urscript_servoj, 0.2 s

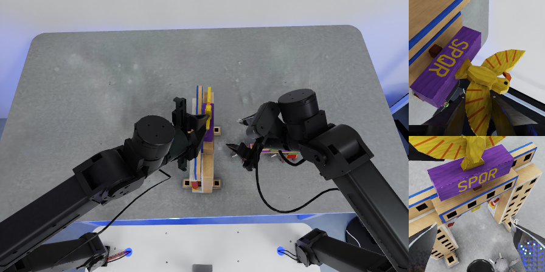R joints 30 71 78 -52 -23 -20, 261 -88 282, 36 67 -66, 86 -51 -5, 70. L joints -52 75 76 -26 -9 -113, 271 -11 325, 65 -63 -43, 52 -4 85, 25. Camera 5 -8 847, 41 0 -91, -1 -100 0
servoj([0.5206, 1.2313, 1.3677, -0.9150, -0.4077, -0.3570]) # right
rq_move(52) # right
servoj([-0.9006, 1.3026, 1.3263, -0.4511, -0.1600, -1.9681]) # left
rq_move(182) # left

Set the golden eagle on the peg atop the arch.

rq_move(53) # right
servoj([-0.9047, 1.2897, 1.3134, -0.4180, -0.1815, -1.9719]) # left
rq_move(255) # left
